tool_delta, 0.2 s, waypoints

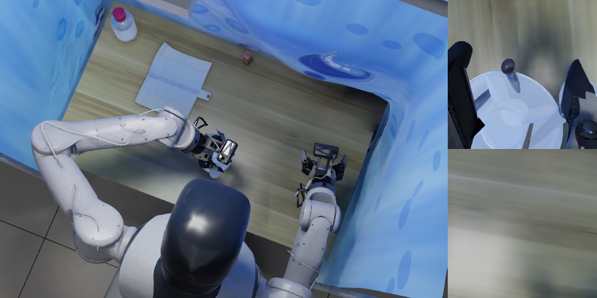R 301 1826 320, 16 57 81, 98 -1 -19, 121. L 2 1843 303, 65 71 -27, -44 7 -89, 51. Camera 2041, 0 98 18, 100 0 0

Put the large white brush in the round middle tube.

L524532488494472512517
